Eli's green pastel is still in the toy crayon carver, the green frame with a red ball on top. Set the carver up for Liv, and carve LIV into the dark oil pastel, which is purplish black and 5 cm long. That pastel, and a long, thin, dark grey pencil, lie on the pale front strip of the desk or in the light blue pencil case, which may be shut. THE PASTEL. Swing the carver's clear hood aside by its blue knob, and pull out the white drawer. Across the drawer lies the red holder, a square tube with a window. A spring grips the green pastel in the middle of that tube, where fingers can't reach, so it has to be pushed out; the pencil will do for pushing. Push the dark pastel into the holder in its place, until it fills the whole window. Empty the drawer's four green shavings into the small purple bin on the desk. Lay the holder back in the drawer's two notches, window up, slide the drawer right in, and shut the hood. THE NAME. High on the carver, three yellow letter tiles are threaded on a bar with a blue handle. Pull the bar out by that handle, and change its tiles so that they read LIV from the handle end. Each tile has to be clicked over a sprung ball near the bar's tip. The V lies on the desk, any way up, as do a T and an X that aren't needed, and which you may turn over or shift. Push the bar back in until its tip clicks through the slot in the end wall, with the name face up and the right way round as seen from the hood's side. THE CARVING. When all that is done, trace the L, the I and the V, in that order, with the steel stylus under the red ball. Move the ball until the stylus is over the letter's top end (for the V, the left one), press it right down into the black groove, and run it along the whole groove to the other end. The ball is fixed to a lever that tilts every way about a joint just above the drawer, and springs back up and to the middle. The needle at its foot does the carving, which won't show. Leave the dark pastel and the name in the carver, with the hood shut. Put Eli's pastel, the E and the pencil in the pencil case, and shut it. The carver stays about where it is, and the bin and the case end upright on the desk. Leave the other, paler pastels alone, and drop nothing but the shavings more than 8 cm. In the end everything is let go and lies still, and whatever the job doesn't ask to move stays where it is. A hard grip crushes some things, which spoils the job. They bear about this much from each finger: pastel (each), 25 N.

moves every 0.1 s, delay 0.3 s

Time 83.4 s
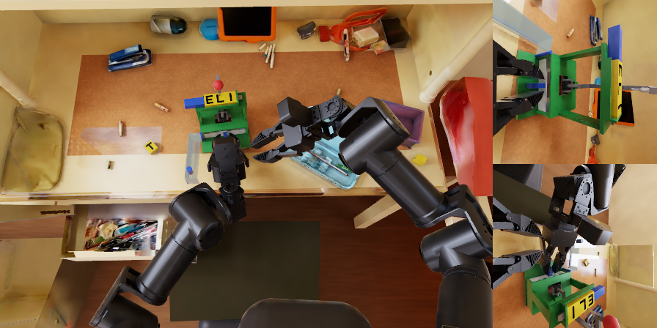C571 R507714332426566488488504599025e602683271 L487735352489550586599499513023e440714235

L503486479
L501477480499508501517
L497472485498515502516
L486462495498524503513
L481457499497532503505
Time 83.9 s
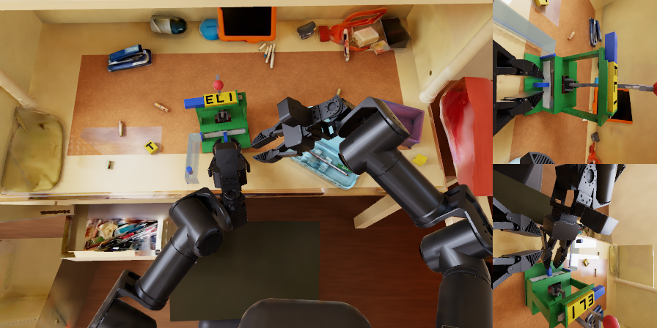C571 R507714332426566488488504599025e602683271 L488732347492551586600500510025e437713233

L467453504498534505500
L464454504498534505500
L465459505499530505500e452442509
L473472505500518504500e473462504
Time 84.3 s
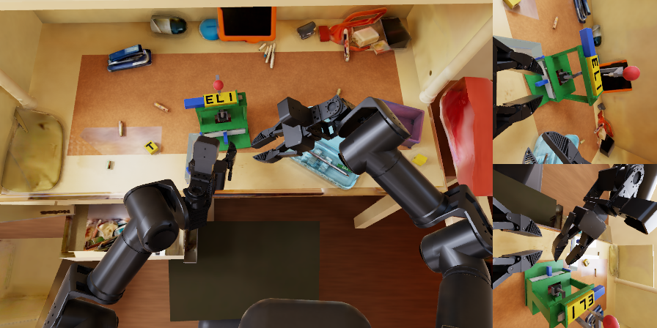C571 R507714332426566488488504599025e602683271 L484718342529557577593502463039e415699237

L477476504498518503500
L483483501498516502500
L478478511500516503500
L487486507498516502500
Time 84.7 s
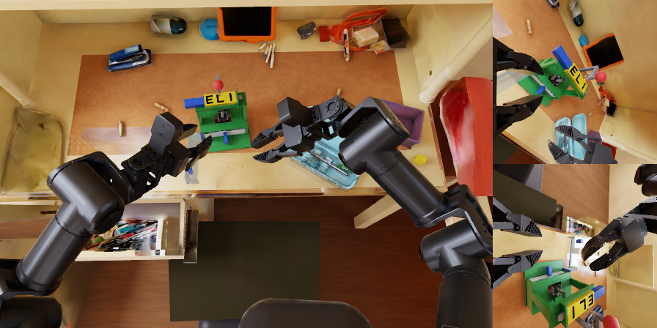C571 R507714332426566488488504599025e602683271 L475707342550561562576504435039e400681240

L480480514498518503500
L486485509498516502500
L485487524499518502500
L493495519498515502500
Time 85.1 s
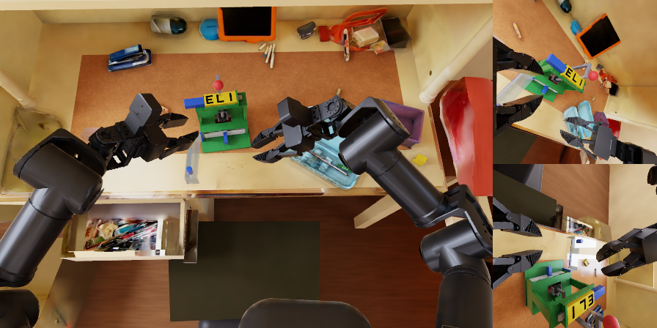C571 R507714332426566488488504599025e602683271 L468700344564565542553502415039e396670244

L491495530498519503500
L495497531498522503500
L496503534498518503500
R492500497500508500500 L498501520499509501500
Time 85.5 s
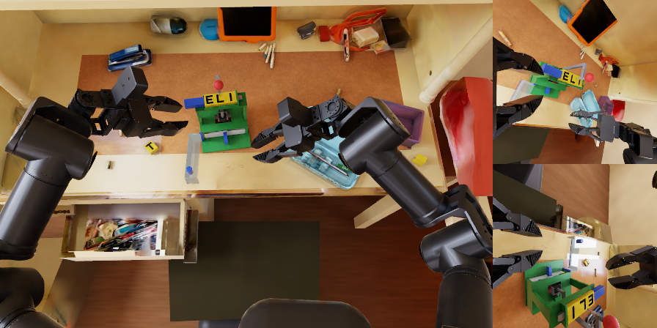C571 R507714332426566488488504599025e602683271 L464697351571567522528501404039e402666255

R483500494501515501500 L498499509
R470499486502522502500 L498498502
R462498483503528503500
R457497478503530504500
